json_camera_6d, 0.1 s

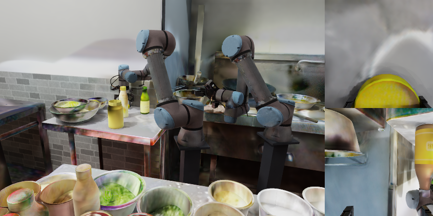R 227 -118 1486, -70 -21 68, -71 21 -67, 88. L -292 -9 1691, -6 92 40, -94 9 -33, 82. Camera 539, 1 -96 -29
{"right": {"position": [0.227, -0.118, 1.486], "rotation": [-0.003, 0.954, 0.299, -0.710, 0.208, -0.673], "gripper": 0.088}, "left": {"position": [-0.292, -0.009, 1.691], "rotation": [0.340, 0.391, -0.855, -0.939, 0.085, -0.334], "gripper": 0.082}}

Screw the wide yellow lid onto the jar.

{"right": {"position": [0.163, -0.113, 1.456], "rotation": [0.207, 0.847, 0.489, -0.558, 0.513, -0.652], "gripper": 0.088}, "left": {"position": [-0.292, -0.088, 1.663], "rotation": [0.340, 0.400, -0.851, -0.938, 0.084, -0.335], "gripper": 0.043}}
